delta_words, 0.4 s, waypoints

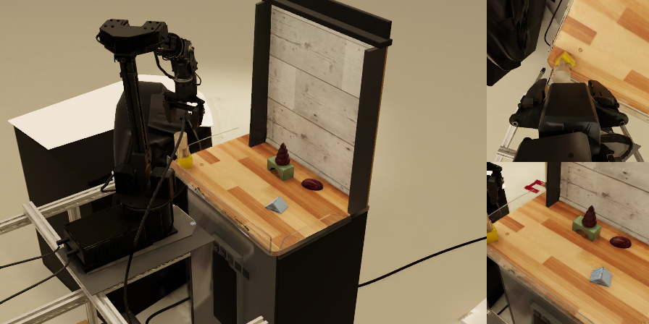R -129 652 1224, -1 100 -1, 90 1 -44, 52. Camera 775, 0 53 85, 100 0 0

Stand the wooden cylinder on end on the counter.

R left 11 down 12 away 3 tipaway 1 ccw 3 tipright 1
